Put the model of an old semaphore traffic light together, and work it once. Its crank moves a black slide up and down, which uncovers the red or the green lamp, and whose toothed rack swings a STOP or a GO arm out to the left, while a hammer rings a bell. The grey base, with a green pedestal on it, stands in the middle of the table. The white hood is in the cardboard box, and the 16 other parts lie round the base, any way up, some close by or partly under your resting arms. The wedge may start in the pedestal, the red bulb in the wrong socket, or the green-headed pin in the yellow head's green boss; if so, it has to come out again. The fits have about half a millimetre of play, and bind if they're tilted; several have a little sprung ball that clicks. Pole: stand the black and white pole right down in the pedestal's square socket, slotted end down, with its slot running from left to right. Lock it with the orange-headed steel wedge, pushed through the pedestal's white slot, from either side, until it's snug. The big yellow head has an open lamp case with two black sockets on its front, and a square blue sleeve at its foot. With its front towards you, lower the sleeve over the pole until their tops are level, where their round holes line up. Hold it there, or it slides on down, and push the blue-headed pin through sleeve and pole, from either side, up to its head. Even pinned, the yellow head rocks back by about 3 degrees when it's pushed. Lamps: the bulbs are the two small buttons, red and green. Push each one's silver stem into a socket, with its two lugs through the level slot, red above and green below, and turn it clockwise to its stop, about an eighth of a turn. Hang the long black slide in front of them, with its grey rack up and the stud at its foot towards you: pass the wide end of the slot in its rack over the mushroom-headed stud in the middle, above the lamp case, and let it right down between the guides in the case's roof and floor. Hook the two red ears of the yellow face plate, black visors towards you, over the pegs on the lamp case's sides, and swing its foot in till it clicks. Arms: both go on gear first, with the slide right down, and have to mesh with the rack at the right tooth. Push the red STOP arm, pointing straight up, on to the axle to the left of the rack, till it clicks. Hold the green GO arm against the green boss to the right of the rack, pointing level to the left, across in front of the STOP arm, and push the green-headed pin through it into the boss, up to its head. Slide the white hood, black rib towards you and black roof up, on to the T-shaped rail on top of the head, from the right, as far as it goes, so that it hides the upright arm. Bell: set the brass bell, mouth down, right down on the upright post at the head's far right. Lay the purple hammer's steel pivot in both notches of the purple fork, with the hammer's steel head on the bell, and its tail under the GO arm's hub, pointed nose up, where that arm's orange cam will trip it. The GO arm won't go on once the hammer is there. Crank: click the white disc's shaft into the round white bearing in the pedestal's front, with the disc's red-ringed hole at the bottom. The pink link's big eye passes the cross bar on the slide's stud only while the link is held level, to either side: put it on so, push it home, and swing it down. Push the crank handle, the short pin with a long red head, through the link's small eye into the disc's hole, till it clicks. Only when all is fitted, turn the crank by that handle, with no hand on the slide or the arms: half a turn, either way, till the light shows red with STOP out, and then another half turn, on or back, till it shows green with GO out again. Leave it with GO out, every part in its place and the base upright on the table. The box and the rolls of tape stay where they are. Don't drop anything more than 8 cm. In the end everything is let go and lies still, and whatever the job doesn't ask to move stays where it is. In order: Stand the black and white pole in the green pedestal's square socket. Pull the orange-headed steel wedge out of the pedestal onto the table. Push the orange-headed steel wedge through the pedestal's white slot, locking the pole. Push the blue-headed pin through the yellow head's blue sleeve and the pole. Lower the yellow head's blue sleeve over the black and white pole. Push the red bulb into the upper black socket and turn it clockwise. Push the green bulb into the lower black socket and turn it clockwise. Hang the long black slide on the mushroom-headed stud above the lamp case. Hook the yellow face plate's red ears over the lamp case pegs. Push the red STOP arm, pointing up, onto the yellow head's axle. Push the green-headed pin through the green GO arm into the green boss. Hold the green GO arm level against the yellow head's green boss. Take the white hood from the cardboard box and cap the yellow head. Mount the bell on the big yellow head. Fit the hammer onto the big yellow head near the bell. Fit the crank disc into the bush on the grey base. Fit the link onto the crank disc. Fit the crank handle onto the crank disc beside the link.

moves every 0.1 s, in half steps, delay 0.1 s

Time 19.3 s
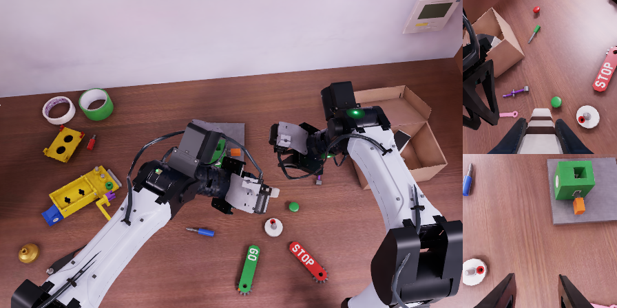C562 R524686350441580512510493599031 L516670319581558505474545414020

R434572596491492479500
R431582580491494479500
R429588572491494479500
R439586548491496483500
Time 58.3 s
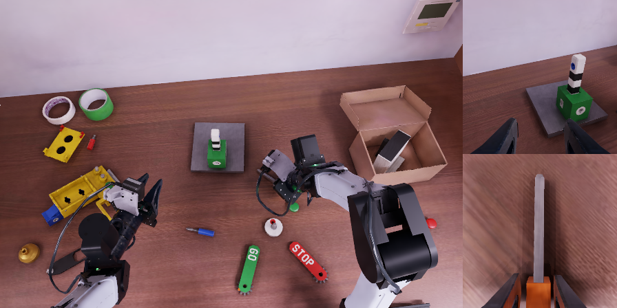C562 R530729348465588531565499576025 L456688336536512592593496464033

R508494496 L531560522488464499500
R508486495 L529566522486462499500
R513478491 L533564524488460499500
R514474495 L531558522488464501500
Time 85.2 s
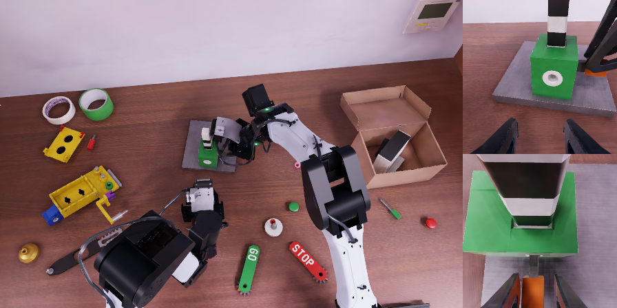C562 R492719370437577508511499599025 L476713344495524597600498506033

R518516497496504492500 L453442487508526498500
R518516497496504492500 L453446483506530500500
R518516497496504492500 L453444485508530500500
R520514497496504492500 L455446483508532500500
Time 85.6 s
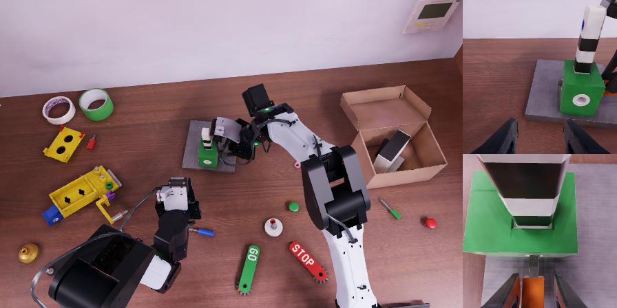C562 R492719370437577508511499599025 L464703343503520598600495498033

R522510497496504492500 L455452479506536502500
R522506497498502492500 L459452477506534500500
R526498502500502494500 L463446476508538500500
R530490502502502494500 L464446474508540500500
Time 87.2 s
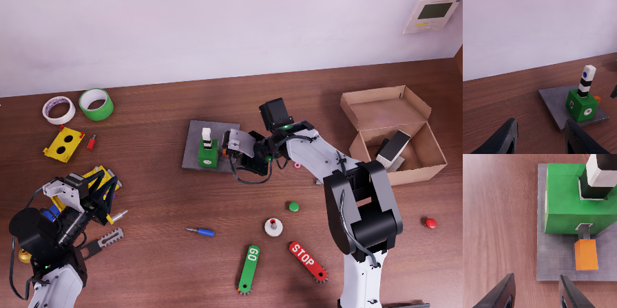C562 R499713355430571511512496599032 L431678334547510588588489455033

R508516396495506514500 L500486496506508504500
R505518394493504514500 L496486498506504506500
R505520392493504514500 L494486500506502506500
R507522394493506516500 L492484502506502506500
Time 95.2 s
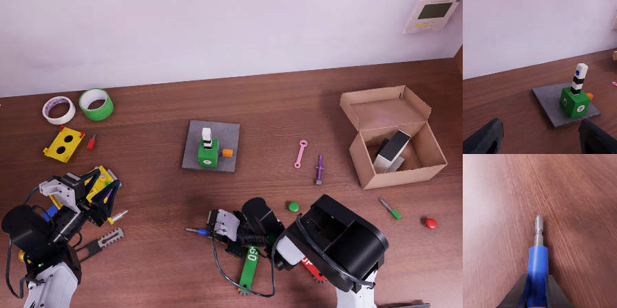C562 R482728315414548519521499598013 L430681333550517585586482453072

R502458498 L461494518479514551509
R498442502 L452494523482520567505
R494426506506500504490 L448508529479526575500
R489426511507500508490 L444522527473528576500
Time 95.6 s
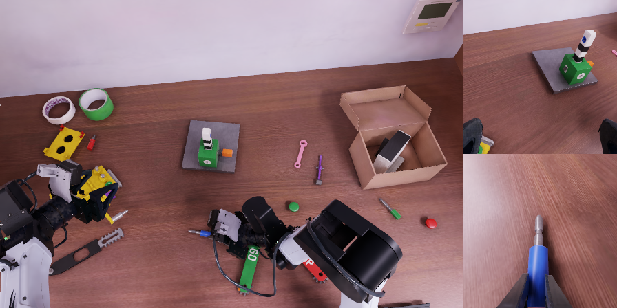C562 R484726313417554517522503598013 L425683334551547573586482452081

R485432513509498511490 L442528527469528576500
R485448513509498509490 L444532527464530572500
R483454515509498509490 L445536523458528568500
R481454517511498511490 L443538521454526565500
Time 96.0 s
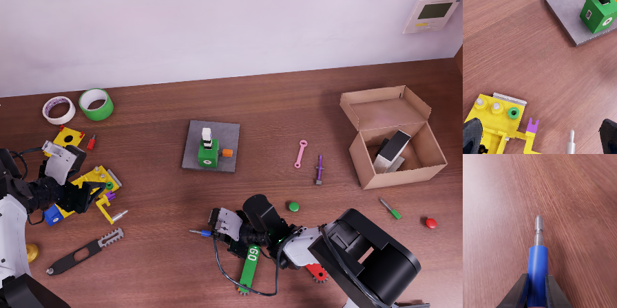C562 R484723312417554517522503598013 L416687337539576551582496444081

R481454517511498511490 L443540517450524563500
R481454517511498511490 L441538516448522561500
R481454517511498511490 L441538514446522561500
R483460515509498509490 L439536512444520561500
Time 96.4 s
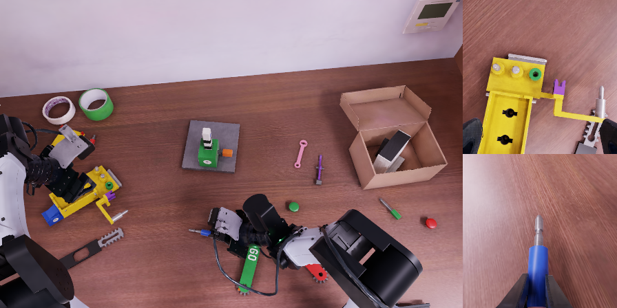C562 R483721313416552518522502598013 L408692340519596523576500435081

R489474509506498506490 L439534512444520559500
R496488502 L441542510451518553500
L443550507455516549500
L456548497468512536500
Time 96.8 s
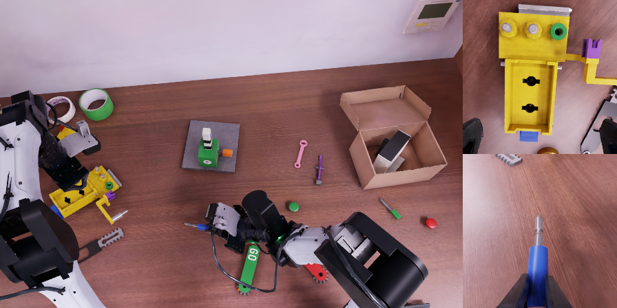C562 R482718315415549519522500598013 L400699343494600495571500429081

L468544494479510523500
L482524495489508513500
L494516496492506505500
L502516492492506502500
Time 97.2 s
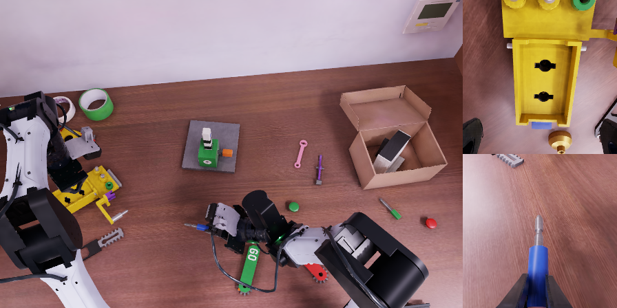C562 R482717314415549518521500598013 L396703342484598489569503428081

L506518492492506500500
L508518495492506500500
L508516495492506498500
L508514496494504498500
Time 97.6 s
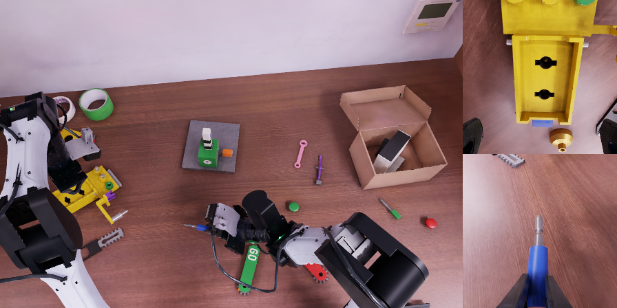C562 R482717314415549518521500598013 L395703342483598487569502428081

L508512496494504498500
L508506498
L506502498
hold
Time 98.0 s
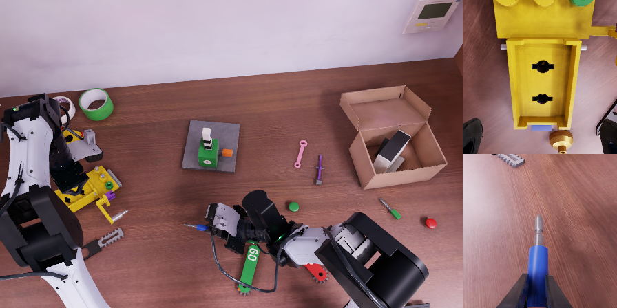C562 R482717314415549518521500598013 L396705342484598486568500426081

hold
hold
L500514498
L500528496
L497550490
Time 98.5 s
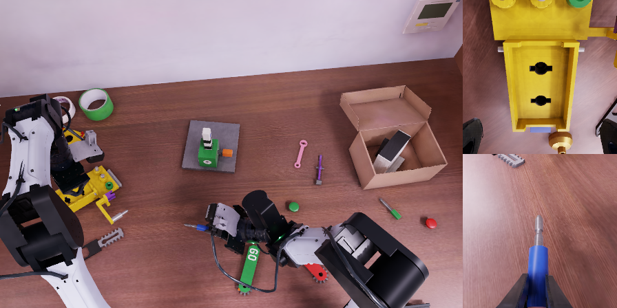C562 R482717314415549518521500598013 L396706341484598485567499426081

L493558492502502502500
L493540492
L491528491
L486524495
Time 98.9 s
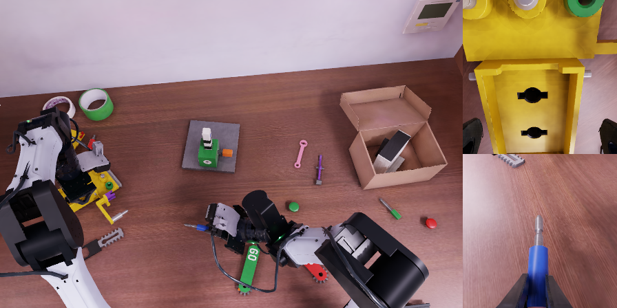C562 R482717314415549518521500598013 L397717340484597484566498425081

L488516495
L490502497
L490494499
L488492501
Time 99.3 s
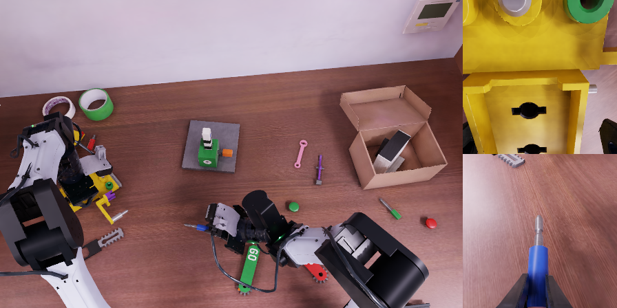C562 R482717314415549518521500598013 L397720339484597484566498424081

L488492501
L488500501
L488506499
L488512495
L490514495
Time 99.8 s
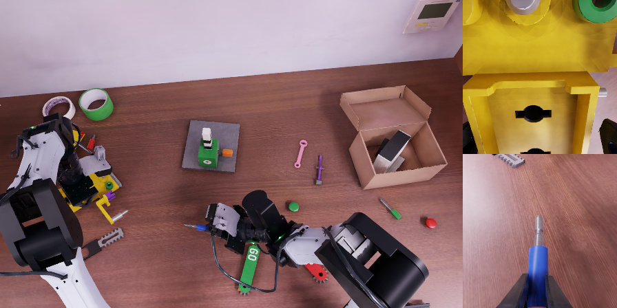C562 R482717314415549518521500598013 L396721340483598485566500425081

L490514493
L492514494
L492516494
L492516496
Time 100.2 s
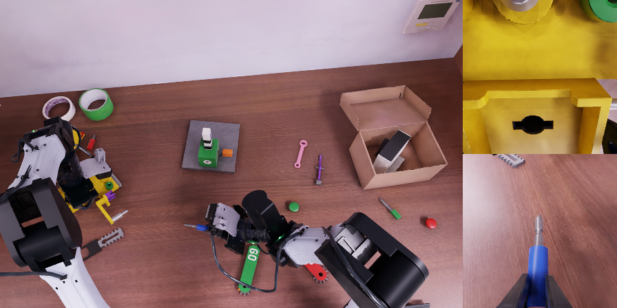C562 R482717314415549518521500598013 L395724339483598486566500425081

L492514496
L494510496
L494508496
L494506496
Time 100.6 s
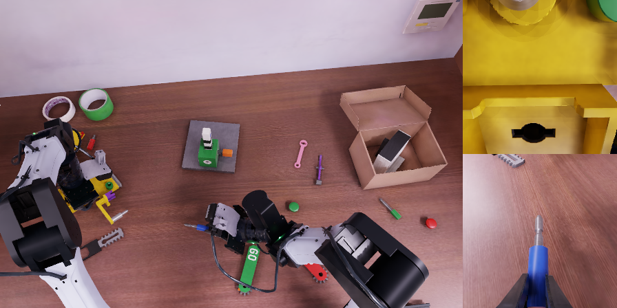C562 R482717314415549518521500598013 L395725339483598486566501425081

L494506496
L494506498
L496504498
L498504498
L500504500
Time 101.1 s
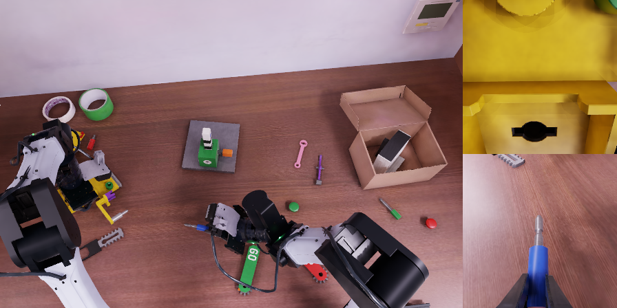C562 R482717314415549518521500598013 L394725339483598486566501425081

L500504500
hold
hold
hold
L500500500500500500460
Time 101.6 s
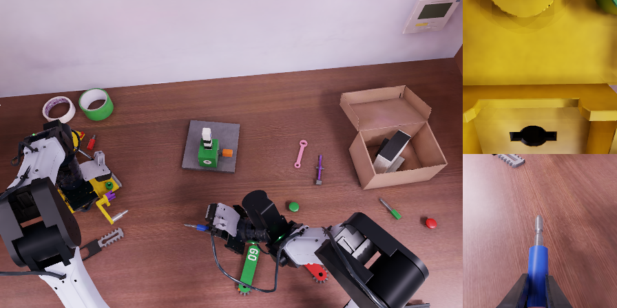C562 R482717314415549518521500598013 L395726339483598485566500425081

L500498500500500500460
L500498498498500498460
L502498500500500498460
L500500502500500500460
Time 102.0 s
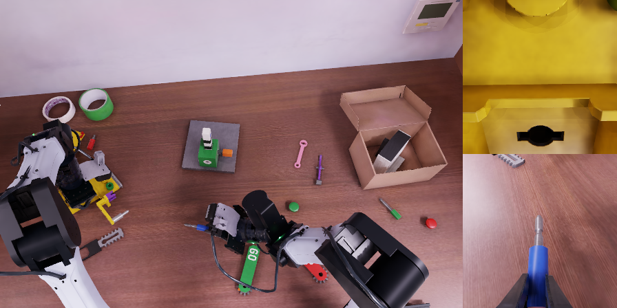C562 R482717314415549518521500598013 L394726339483598486566501425064

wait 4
R505504516498500496490 L500492502
R510504535496500494490 L500486502
R518500563493498490490 L500468502
R525502584491494487490 L500452502
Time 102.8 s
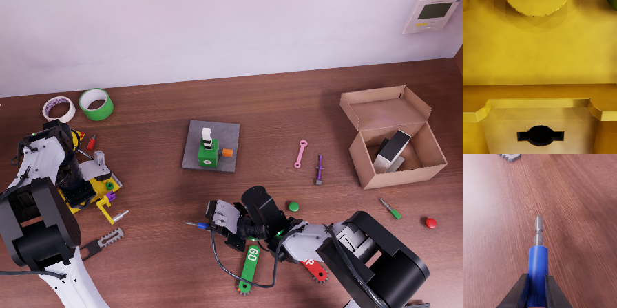C562 R484717319418554517522503597013 L395726338484597484566498425064

R535498590487490489490 L505432520510500505490
R541498587485486491490 L508418539520500507490
R551486579484486497490 L526410566539496514490
R553474577486486503490 L545400589555492519490
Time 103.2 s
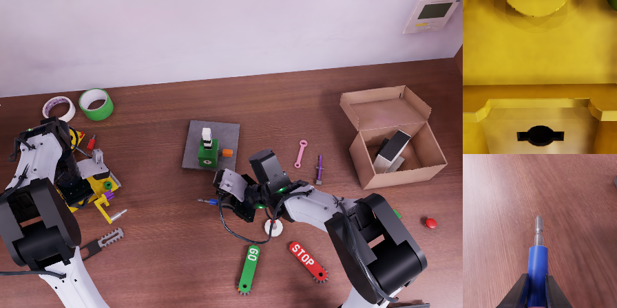C562 R492715334423563510523513597013 L395722339484597484567498426064

R553462575487486511490 L570384606571488522490
R549456577489488515490 L584376599575486519490
R535448584493488522490 L589376588575482513490
R520444591496488526490 L590376576576480507490
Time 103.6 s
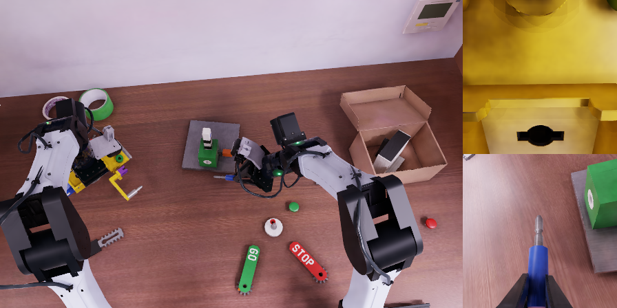C562 R502706348421562502520522595013 L407710357474595519567532433064

R512444593500490530490 L594370564576480499490
R513446589502492530490 L597360556577482493490
R512460569500494526490 L601350546577482487490
R509476553499494522490 L602344538579484481490
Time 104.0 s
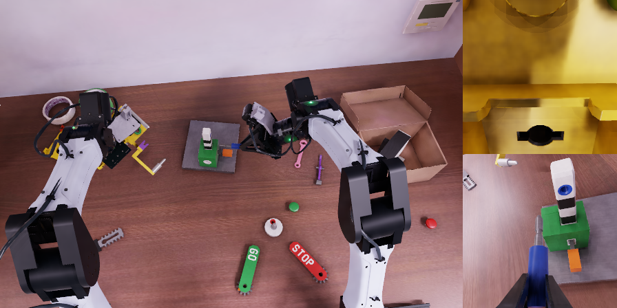C562 R505693364415552502516522596013 L422697368473582550570552452064

R502498526497496516490 L605342524578486475490
R499514512495496512490 L604340510576488471490
R500522504492498507490 L602338496574490465490
R500524504492498505490 L601336486573492460490
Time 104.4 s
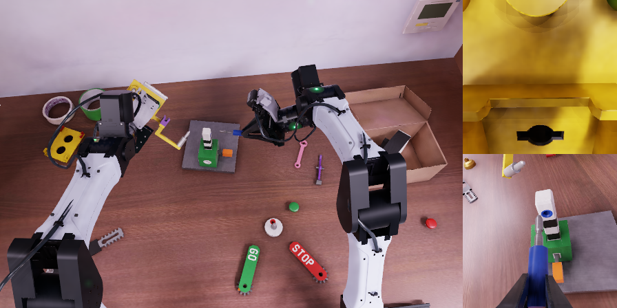C562 R505690367412548501513521597013 L439680374480562576578557473064

R502526504492498505490 L603350482569496454490
R502526504492498505490 L605364480567498448490
R502524502492500504490 L610398479562502444490
R500512502 L612426479556504439490
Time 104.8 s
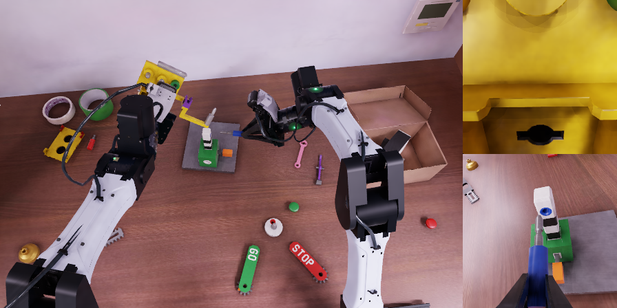C562 R505693367412547499512524596013 L457665374493536593589545489064

L612442471548508437490
L609448463544510433490
L595460458538512436490
L583476457532512440490
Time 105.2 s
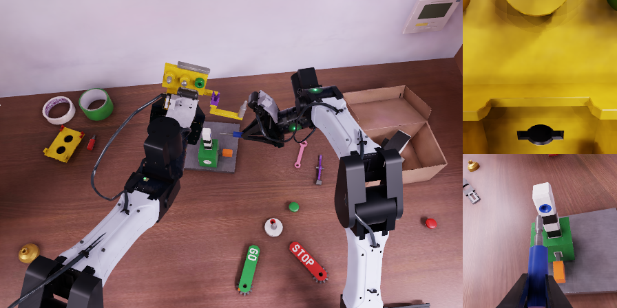C562 R505693367411546499512525596013 L476660371507512599598519491064

L554508467519508455490
L532532476510506469490
L513528483507502480490
L505514486507500486490
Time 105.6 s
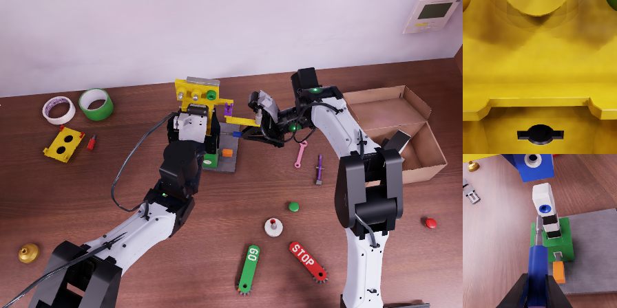C562 R505693367411546499512525596013 L482668368512505599599505488064

L507488486509500489490
L507484486507500490490
L509482487504500492490
L509482487504502492490
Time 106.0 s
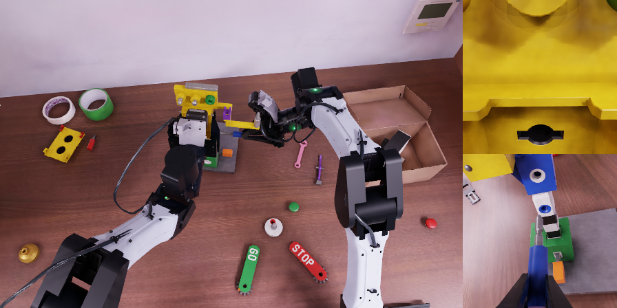C562 R505693367411546499512525596013 L481669368511503599599503489064

L509482487506502492490
L509482487506502492490
L509482489504502494490
L506482492504502496490
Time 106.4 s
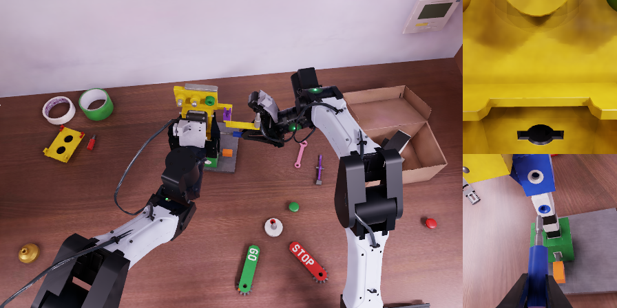C562 R505693367411546499512525596013 L482669368511503599599502489064

L502482494
L498482496
L498478498
L498478498
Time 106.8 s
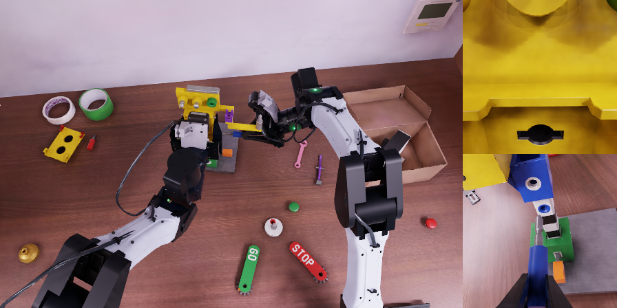C562 R505693367411546499512525596013 L483669367512503599599501488064

L498480498
L498482498
L498488500
L500494500
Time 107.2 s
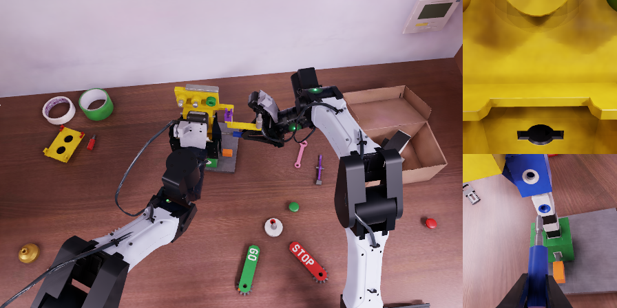C562 R505693367411546499512525596013 L483667367512501599599501488064

hold
hold
L500500500
L500502498502500498490
L500506498
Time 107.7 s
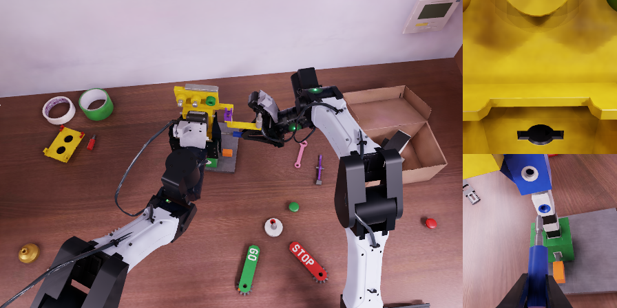C562 R505693367411546499512525596013 L483666367512500599599500488064

L500514498
L500520500
L502520500
L502518500
